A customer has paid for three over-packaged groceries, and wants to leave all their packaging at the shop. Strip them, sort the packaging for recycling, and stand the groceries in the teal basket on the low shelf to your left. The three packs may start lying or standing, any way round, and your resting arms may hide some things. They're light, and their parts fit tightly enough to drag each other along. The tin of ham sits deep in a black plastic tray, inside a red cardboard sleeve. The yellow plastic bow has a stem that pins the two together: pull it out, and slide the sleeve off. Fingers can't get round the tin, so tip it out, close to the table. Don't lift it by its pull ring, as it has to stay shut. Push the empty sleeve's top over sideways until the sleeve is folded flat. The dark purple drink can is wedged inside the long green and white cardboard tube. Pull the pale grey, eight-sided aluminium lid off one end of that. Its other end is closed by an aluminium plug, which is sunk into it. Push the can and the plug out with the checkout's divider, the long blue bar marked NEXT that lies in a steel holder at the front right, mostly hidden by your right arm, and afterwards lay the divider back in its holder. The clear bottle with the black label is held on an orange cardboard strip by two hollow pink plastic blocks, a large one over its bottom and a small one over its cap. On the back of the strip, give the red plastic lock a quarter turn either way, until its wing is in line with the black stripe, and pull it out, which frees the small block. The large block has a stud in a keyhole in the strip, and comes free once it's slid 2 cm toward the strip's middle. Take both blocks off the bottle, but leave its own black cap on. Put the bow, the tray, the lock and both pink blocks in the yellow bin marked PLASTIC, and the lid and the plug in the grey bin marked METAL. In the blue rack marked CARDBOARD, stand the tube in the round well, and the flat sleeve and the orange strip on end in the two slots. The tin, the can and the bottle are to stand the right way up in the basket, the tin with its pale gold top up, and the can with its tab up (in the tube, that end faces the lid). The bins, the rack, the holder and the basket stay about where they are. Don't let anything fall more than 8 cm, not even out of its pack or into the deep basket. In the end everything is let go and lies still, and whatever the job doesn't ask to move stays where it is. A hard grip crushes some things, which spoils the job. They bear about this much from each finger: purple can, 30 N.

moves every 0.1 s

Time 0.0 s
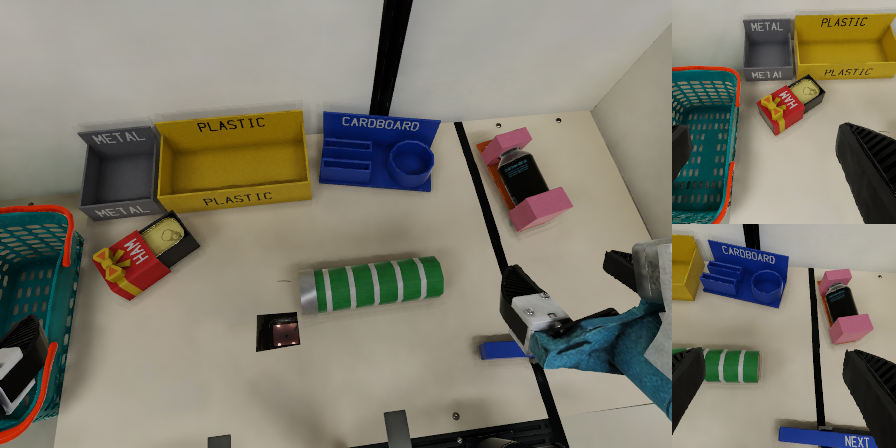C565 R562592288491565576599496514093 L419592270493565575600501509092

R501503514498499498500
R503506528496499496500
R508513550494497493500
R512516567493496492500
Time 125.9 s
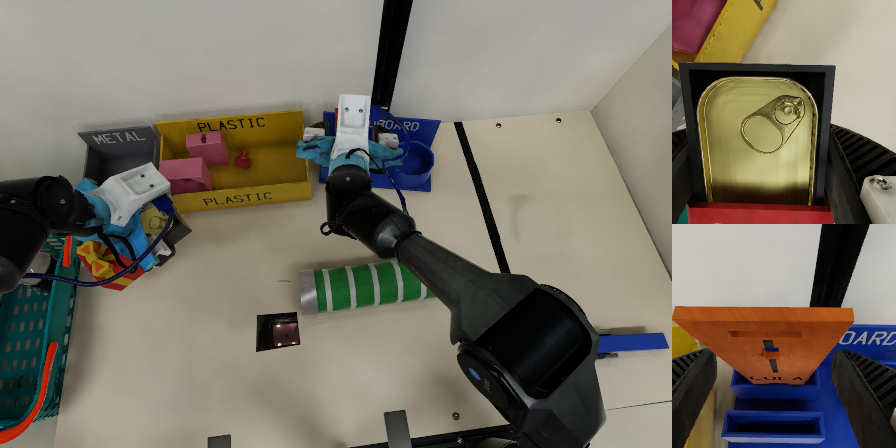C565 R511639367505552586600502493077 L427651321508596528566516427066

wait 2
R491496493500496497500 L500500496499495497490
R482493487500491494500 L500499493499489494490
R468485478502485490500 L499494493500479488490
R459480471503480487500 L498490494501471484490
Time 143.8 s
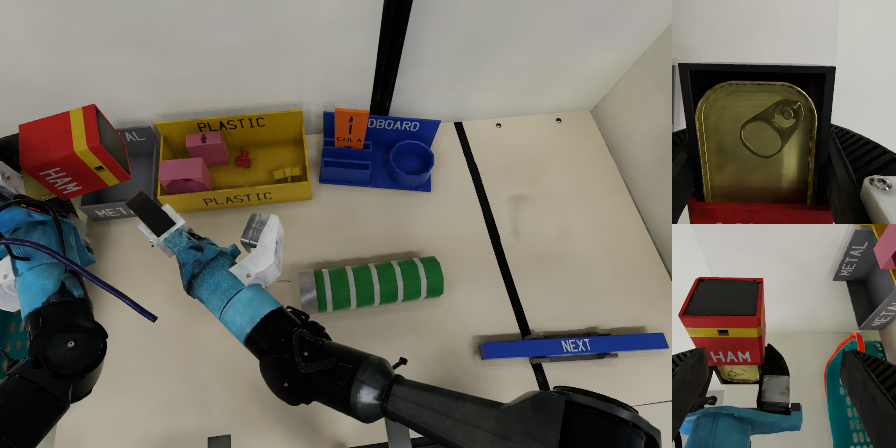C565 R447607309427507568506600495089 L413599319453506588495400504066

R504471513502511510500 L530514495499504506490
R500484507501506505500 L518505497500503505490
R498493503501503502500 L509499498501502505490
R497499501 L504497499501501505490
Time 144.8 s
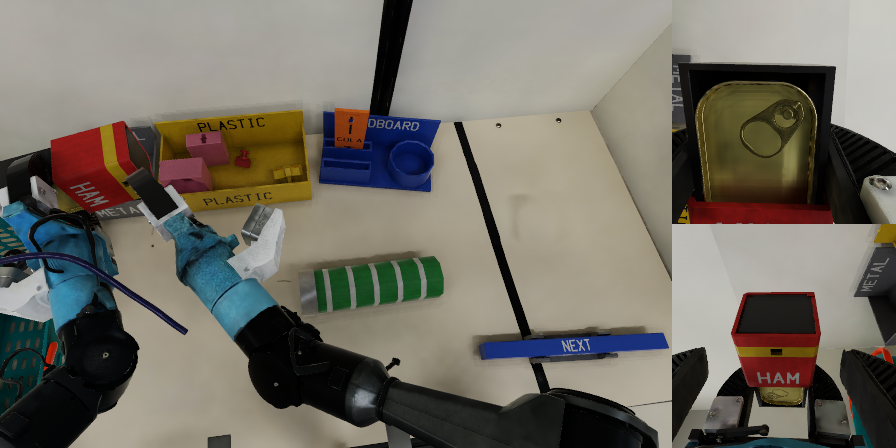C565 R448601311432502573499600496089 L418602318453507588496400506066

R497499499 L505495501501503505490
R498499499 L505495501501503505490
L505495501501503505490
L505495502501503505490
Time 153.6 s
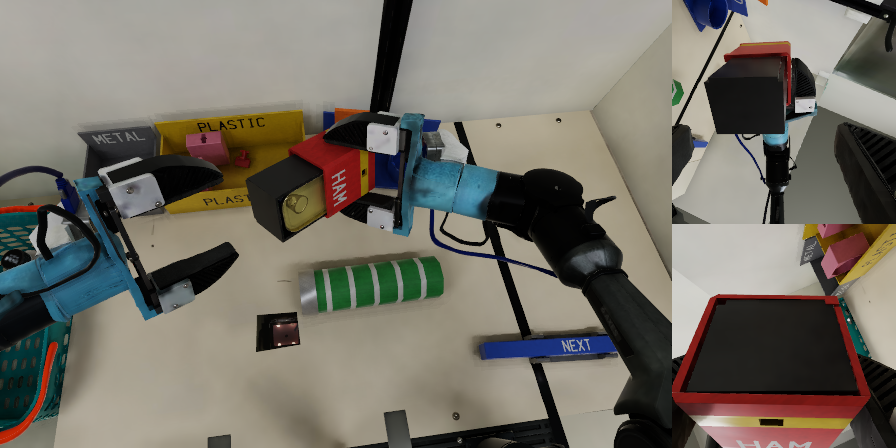C565 R501604325408521532506591459076 L475589299579523556499408539090

R495481491500497507490 L502502499
R496484492500497506490 L501503499
R497489494500498504490 L501503499
R498495497 L501503499
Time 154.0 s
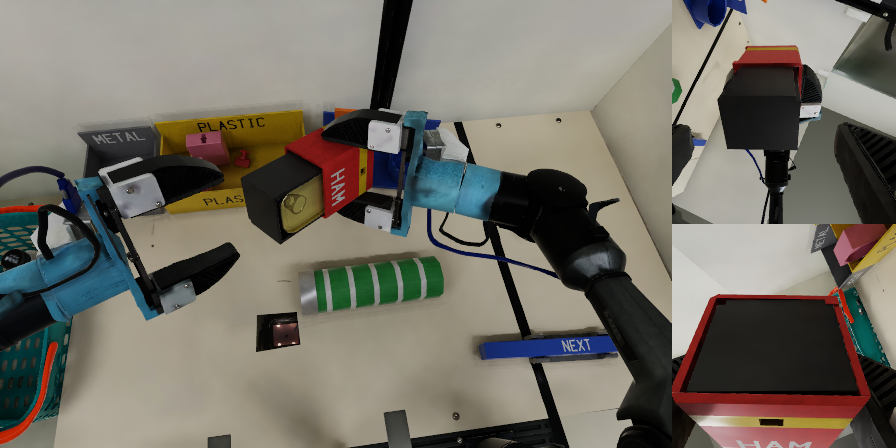C565 R500600323406516530502591460076 L476589299580522556499408539090

R499498499 L501503499
L501503499
L501503499
L500503500
hold
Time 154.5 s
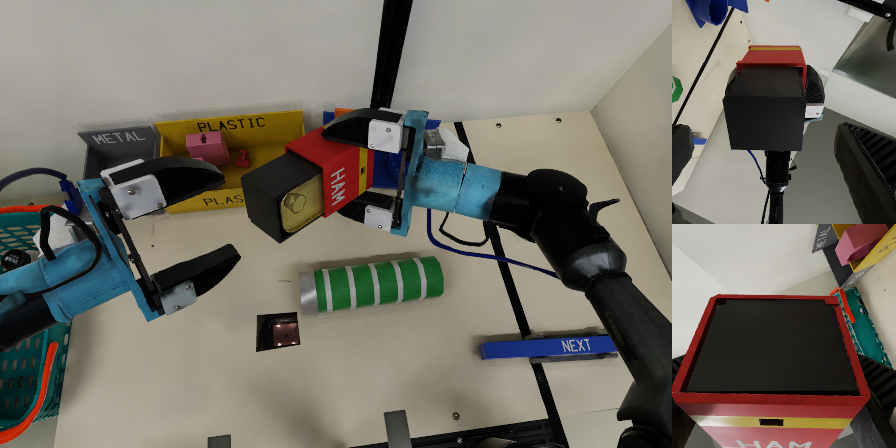C565 R500600323406515530502591460076 L476590299580522556498408540090

hold
hold
hold
L506503506
L513507513
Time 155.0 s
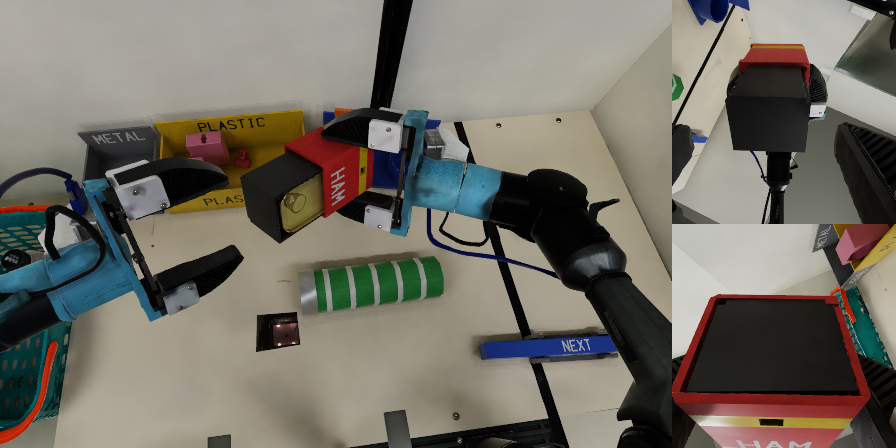C565 R500599323406515530502591460076 L477591299581523554499408540090

L519508518501498501500
L520507523502497501500
L521504524502496500500
L522501524502496500500
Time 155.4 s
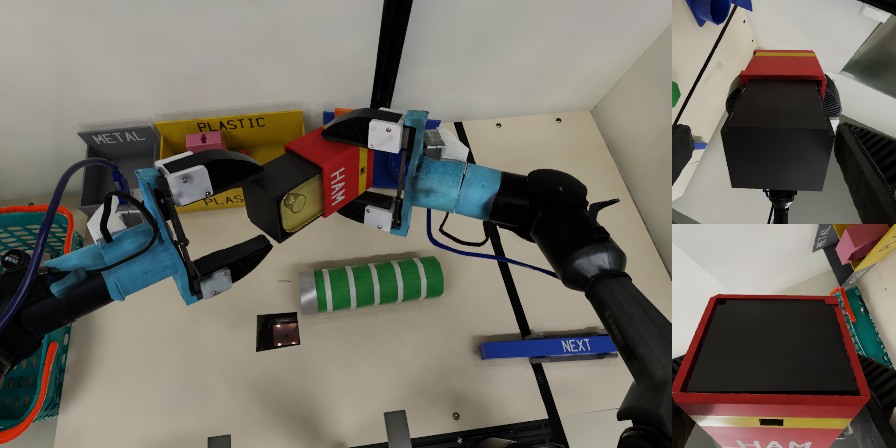C565 R500600323406515530502591459076 L485595305580524555499409541090

L521500521502497500500
L519499519502497500500
L511498513502498500500
L504496508
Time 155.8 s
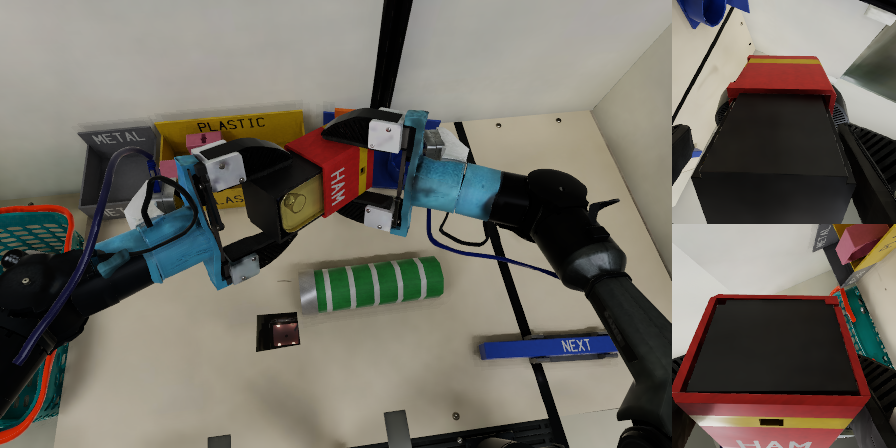C565 R500600323406515530502591459076 L491597310580524556498409541090

L500494505502498500460
L499494503502498500460
L500495502502499500460
R500497501 L500498501501499501460
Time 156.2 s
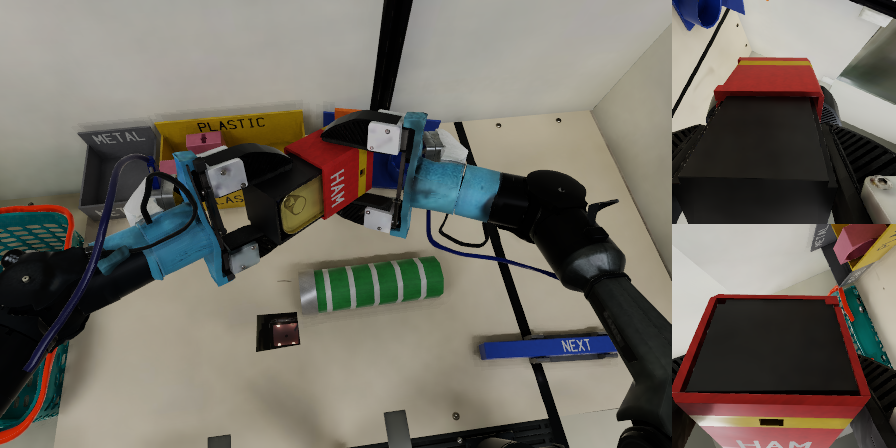C565 R500600323406516530502591459076 L491596311579523557497408540067

R500498501 L500498501501499501460
R500498501 L500498501501499501460
R500498501 L492494493
R500498501 L484491486
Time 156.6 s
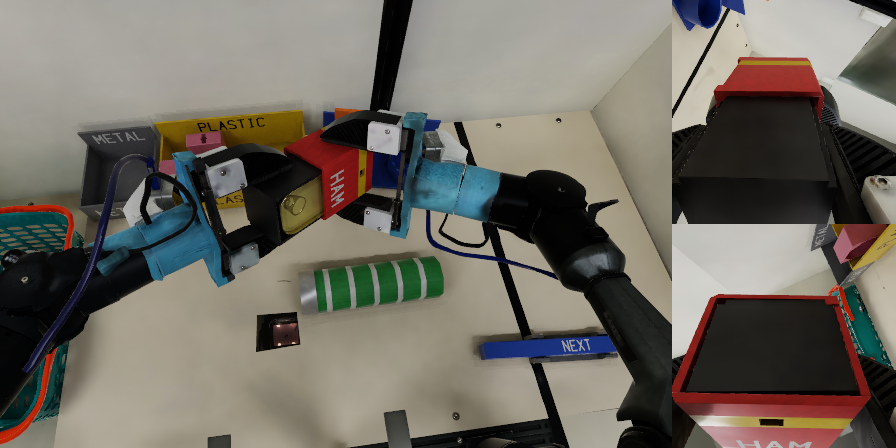C565 R499600322405515529502591459076 L490595310579523557497409540067

R500498501 L477487479
R504499505 L473484474
R508501511500504499490 L470484472503500502490
R513504518500507498490 L469485474504499503490
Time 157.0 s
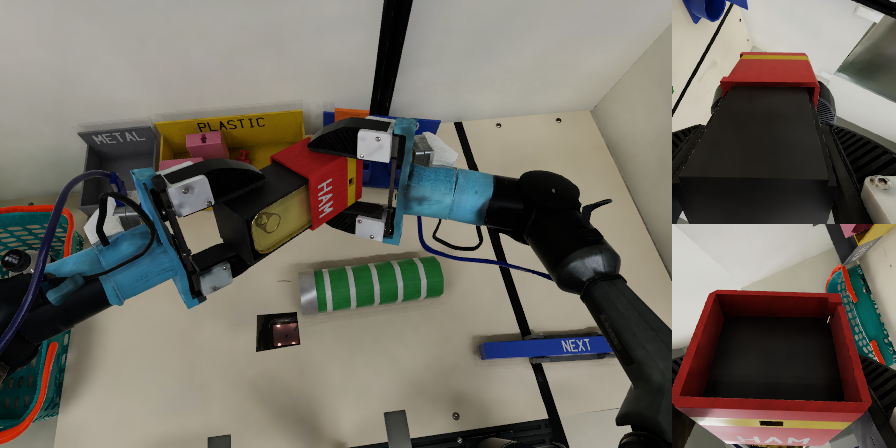C565 R496598318403513523502591459076 L483592302580522556497409541067

R513506519500508497490 L476489481503499502490
R512507519500508497490 L481491484
R512507518500507497490 L483492486
R511508518500507497490 L484492486
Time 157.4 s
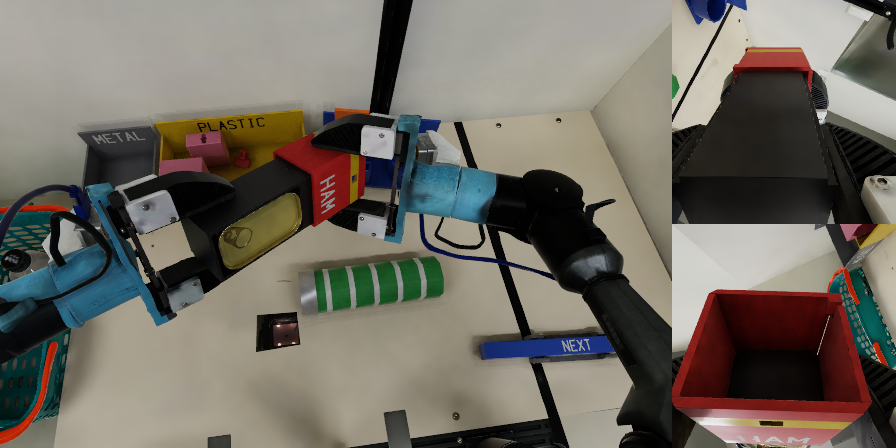C565 R497597319404513524501591459076 L477589298579522557497408540067

R510507516500507497490 L486494488
R508508514500505497490 L489495490
R507508513500505497490 L491496491
R507508512501505497490 L492496491
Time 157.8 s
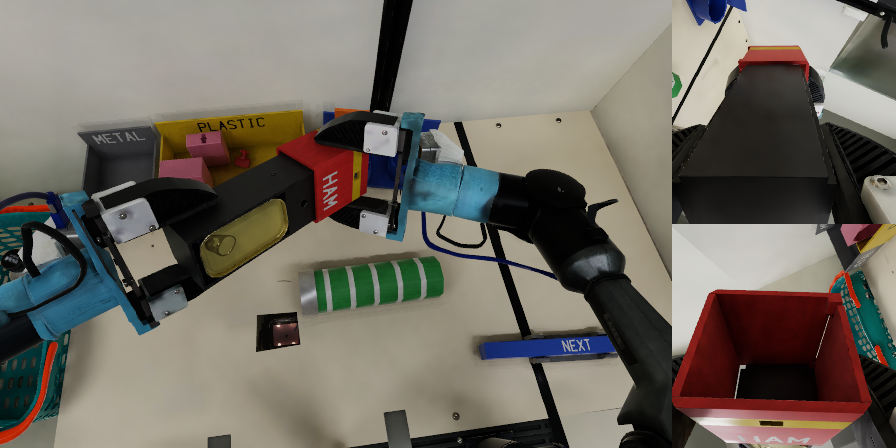C565 R498597320404513526501591458076 L474588295579521557497408539067

R507508512501505497490 L492496490
R507508512501505497490 L492496490
R507508512501505497490 L494497492
R505511509500503496490 L497492494
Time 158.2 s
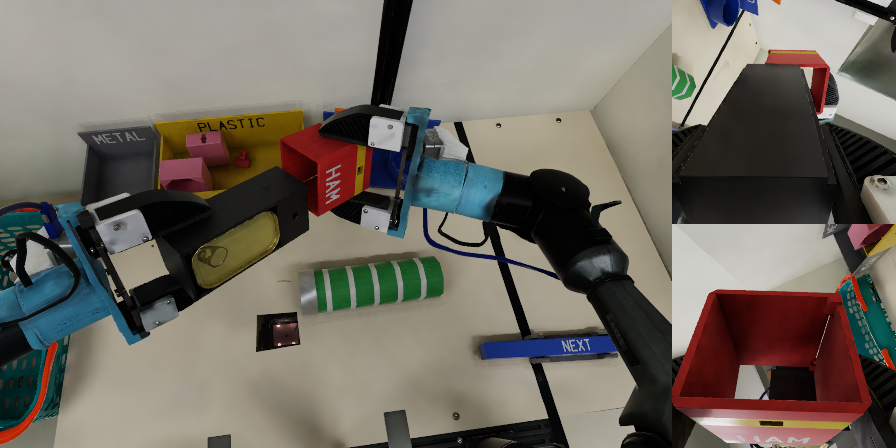C565 R499596321405511528498591459076 L472591294579525556499409542067

R504513508500502495490 L499486496503499499490
R503514507500502495490 L500484497503499499490
R503515506500502495490 L500484497503499499490
R503516506500502495490 L499484498504499499490
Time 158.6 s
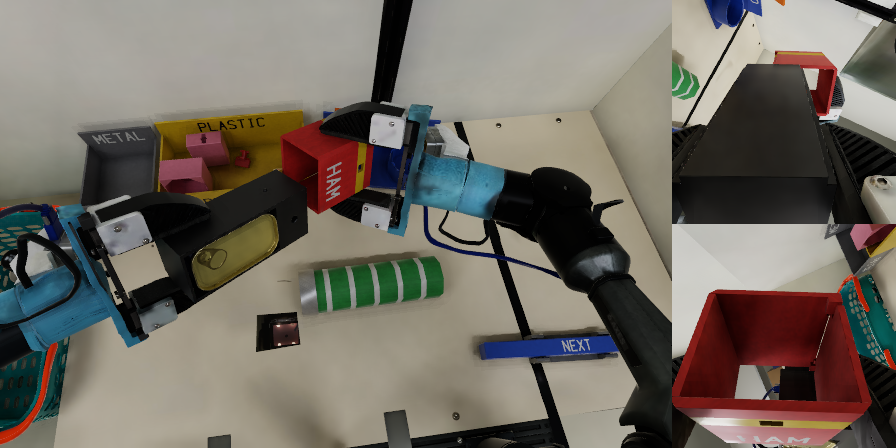C565 R499595321405510528498591459076 L472592293579526556500410543067

R503516506500502495490 L499482498504499498490
R503516506500502495490 L499482498504499498490
R503516506500502495490 L500482498504499498490
R503516506500502495490 L500482498504499498490
R503515505500502495490 L500482498505499498490
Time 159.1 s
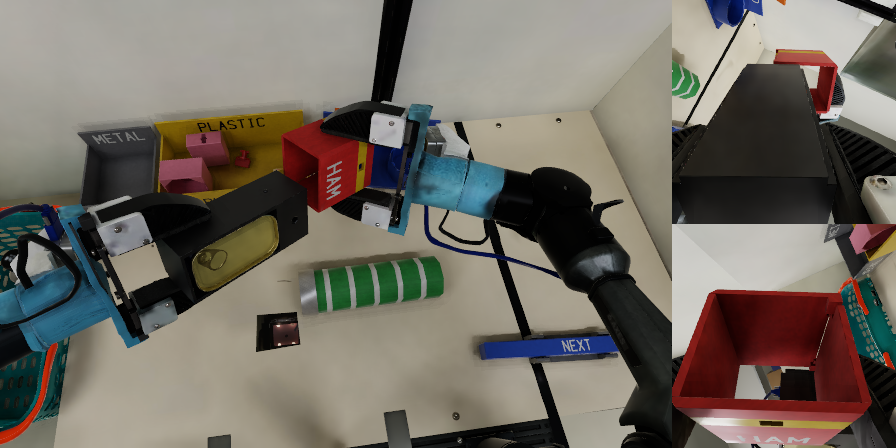C565 R499595322405511530498591459076 L472592293579526556500410543067

R502514503500501496490 L499482498505499498490
R501511502499500497490 L499482498505499498490
R500510501 L500482498504499498490
R500509501 L500482498504499498490
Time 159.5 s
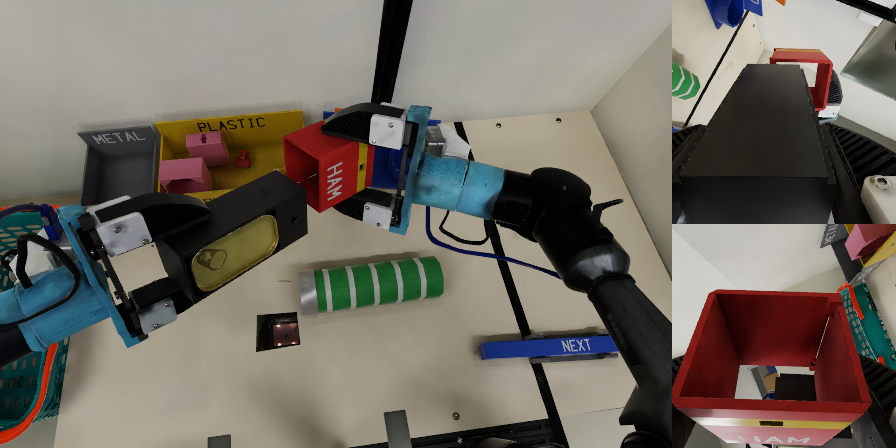C565 R499597323406513530499592460076 L472592293579526556500410543067

R500508501 L500482498504499498490
R500508501 L500482498504499498490
R500508501 L500482498504499498490
R501508501 L500482498504499498490
R501506500 L500482498504499498490
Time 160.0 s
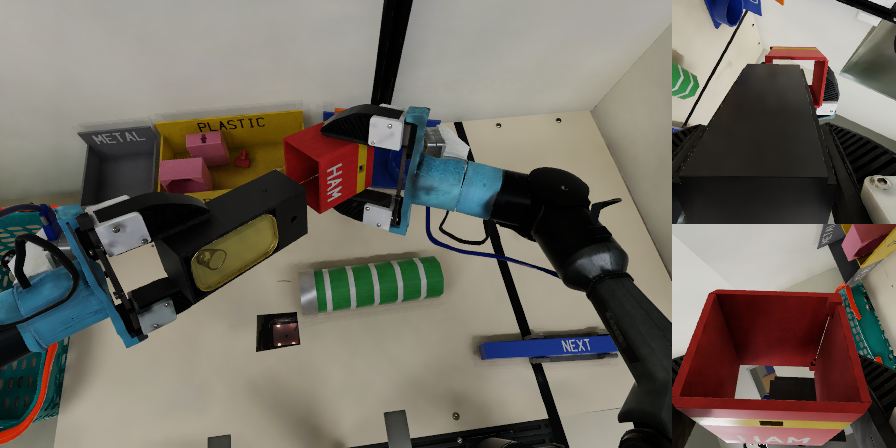C565 R500598323406514530500591459076 L472591293579526556500409542067

R500504500 L500484499504499498490
R500503500 L500488499503499499490
R500503500 L500493500
R500503500 L499496501
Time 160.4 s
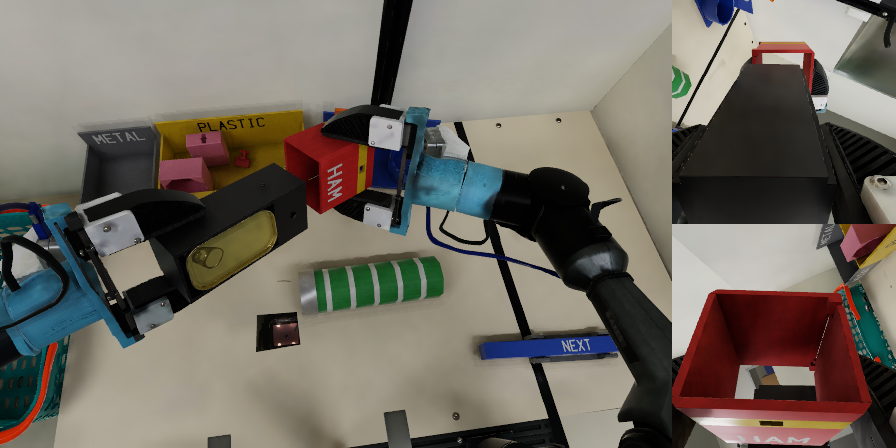C565 R500598323406514530501591459076 L472588292579524557499408540067

R500503500 L499497501
R500503500 L499498501
R500502500 L499498501
L499498501
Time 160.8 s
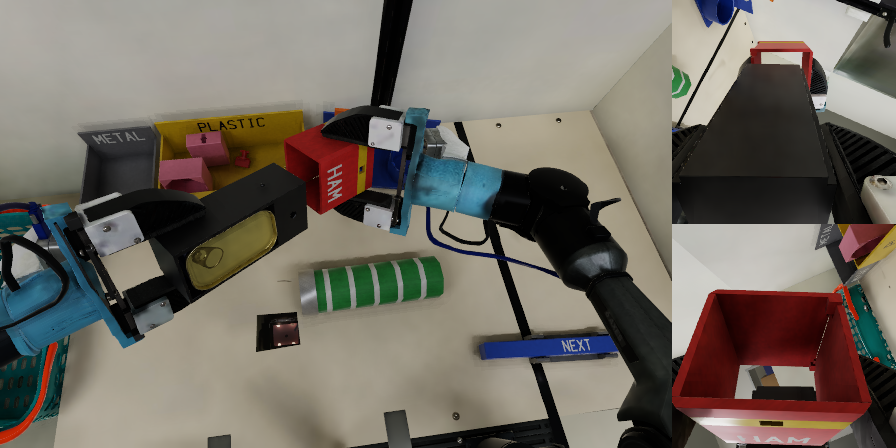C565 R500598323406514530501591459076 L472588292579524557499408540067

L499498501
L499498501
R510511505494503498490 L500498501
R520521511489506495490 L500498500
R536534518480512493490
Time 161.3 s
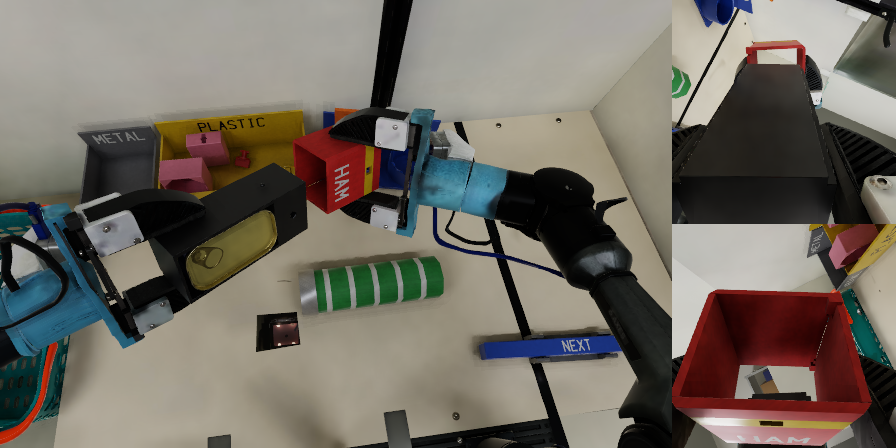C565 R504602325407519532502588453076 L472588292579524557499408540067

R547542523473517492490
R556545522470521492490
R561546520469523493490
R564544515469524494490
